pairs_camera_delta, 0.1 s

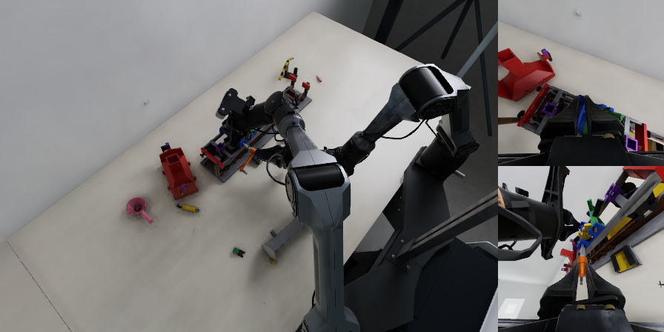R 32 -32 855, -94 -10 32, 30 18 94, 14. L -67 -115 877, -64 9 76, 34 -86 38, 10. Camera 797, 0 -52 -85

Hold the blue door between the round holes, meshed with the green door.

R: position x=-6 y=-4 z=+2 rotation rx=+0.2 ry=-0.1 rz=+0.1 grip=-14 | L: position x=+0 y=+0 z=+0 grip=-10
